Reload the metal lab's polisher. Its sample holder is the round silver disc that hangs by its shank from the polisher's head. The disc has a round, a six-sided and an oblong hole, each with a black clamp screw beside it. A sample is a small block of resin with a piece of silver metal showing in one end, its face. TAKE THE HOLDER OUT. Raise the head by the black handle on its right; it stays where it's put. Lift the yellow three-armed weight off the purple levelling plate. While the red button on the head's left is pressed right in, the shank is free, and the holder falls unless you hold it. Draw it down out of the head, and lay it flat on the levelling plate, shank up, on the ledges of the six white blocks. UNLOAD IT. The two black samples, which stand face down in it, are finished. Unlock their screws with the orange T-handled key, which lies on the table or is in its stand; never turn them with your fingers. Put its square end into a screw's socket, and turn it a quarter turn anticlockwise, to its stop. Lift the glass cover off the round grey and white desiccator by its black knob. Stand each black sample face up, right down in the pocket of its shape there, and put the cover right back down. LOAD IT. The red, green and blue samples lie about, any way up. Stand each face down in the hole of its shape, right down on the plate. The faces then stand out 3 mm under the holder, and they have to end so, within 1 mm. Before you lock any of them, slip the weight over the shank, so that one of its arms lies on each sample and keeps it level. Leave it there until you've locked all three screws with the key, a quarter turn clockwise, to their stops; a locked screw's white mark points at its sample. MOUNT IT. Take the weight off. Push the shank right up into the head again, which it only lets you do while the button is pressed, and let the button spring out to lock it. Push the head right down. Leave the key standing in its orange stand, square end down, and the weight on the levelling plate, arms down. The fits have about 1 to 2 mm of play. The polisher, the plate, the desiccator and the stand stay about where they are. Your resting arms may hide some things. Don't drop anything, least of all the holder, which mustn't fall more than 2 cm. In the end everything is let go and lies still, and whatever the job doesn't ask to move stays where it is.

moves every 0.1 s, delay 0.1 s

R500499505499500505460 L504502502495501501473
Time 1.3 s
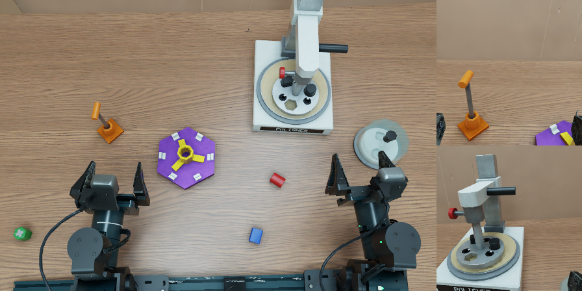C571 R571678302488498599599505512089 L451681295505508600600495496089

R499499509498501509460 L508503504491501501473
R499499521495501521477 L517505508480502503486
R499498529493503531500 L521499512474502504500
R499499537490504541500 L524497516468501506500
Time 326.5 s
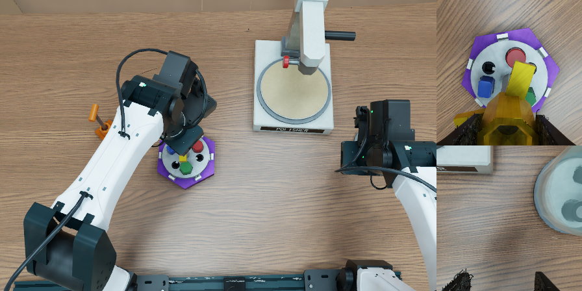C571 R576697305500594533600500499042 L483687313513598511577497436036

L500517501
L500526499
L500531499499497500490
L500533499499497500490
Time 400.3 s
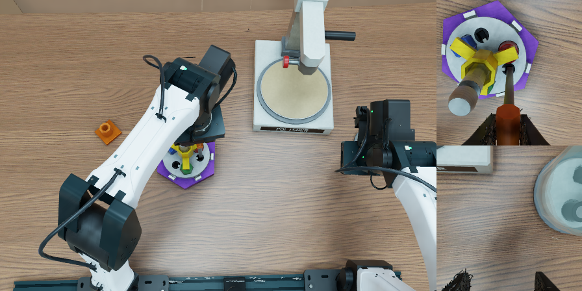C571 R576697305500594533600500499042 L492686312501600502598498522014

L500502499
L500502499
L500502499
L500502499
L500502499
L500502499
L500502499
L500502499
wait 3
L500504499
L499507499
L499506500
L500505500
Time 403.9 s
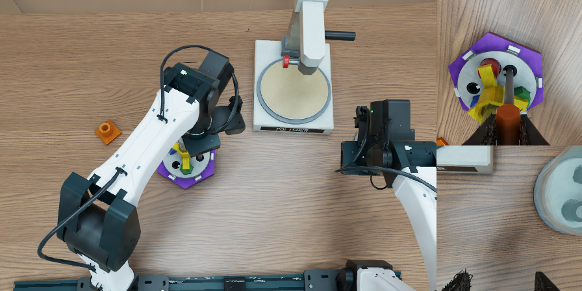C571 R576697305500594533600500499042 L491690311502600498525497403014

L494521496492532503490
L494521496493519503490
L494521496493510504490
L495521496493506504490
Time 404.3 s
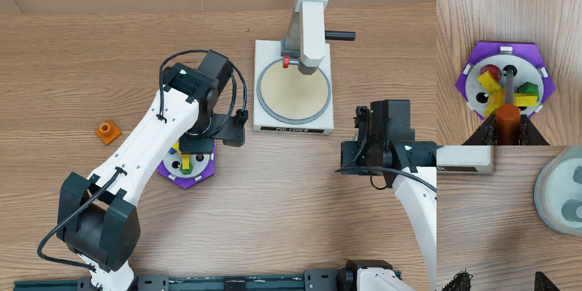C571 R576697305500594533600500499042 L491690311502600497503497400014

L495521496493505504490
L495521496493505504490
L495521496493505504490
L495521496493505504490
L495519496494502504490
L496517497494500503490
L497513497496494502490
L498508499498488501490
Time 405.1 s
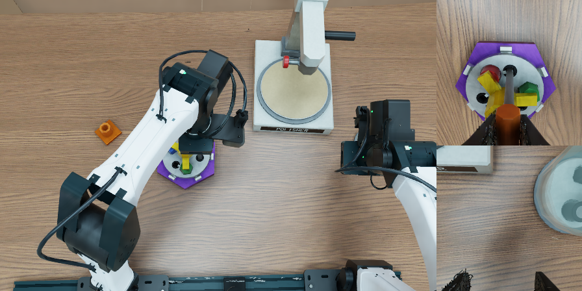C571 R576697305500594533600500499042 L491690311502600497503497400014

L498501499499485500490
L499494498499483500490
L500486501499486500490
L502477505500490500490
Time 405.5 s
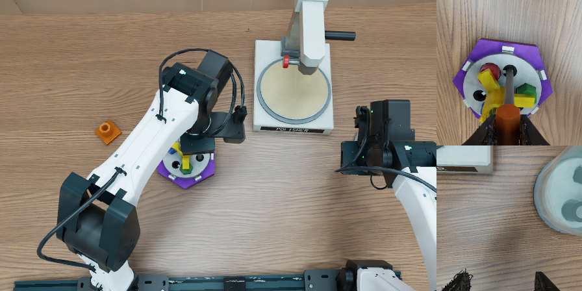C571 R576697305500594533600500499042 L490689311502600497515496401014

L504469507501493499490
L505469510502495499490
L508474512502491499490
L511479513501486499490
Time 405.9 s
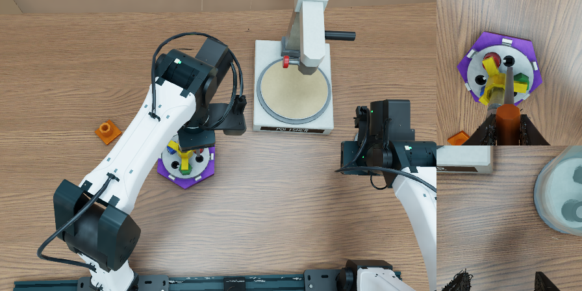C571 R576697305500594533600500499042 L490677311503600497521497402014

L513488516501474499490
L515495519501464499490
L513501521501455499490
L510503522501450499490
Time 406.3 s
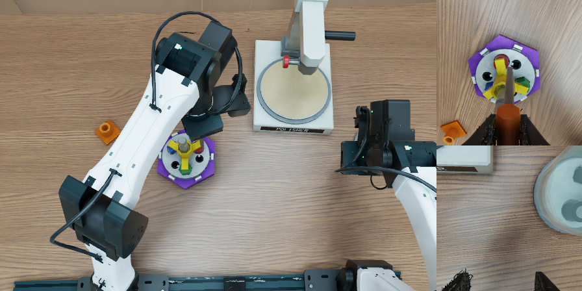C571 R576697305500594533600500499042 L493673315504600500548498412014

L503504523501447499490
L498503524501445498490
L492504523501444498490
L485504524500443499490
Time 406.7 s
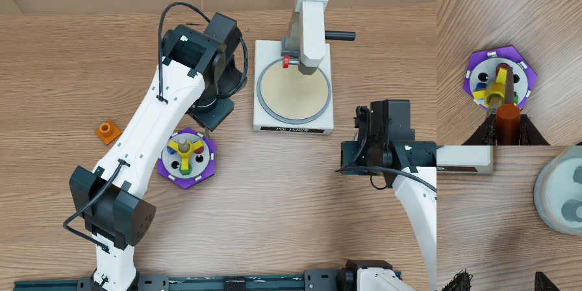C571 R576697305500594533600500499042 L495674320506600503584497446014

L481504521499443499490
L480505519500443499490
L479505513499444500490
L478505508499445500490
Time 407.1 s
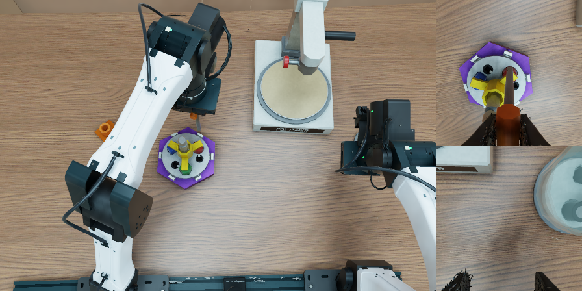C571 R576697305500594533600500499042 L489674324505600505600495497014

L479506504498449501490
L480505500498453501490
L484501497499458501490
L486499494500463501490
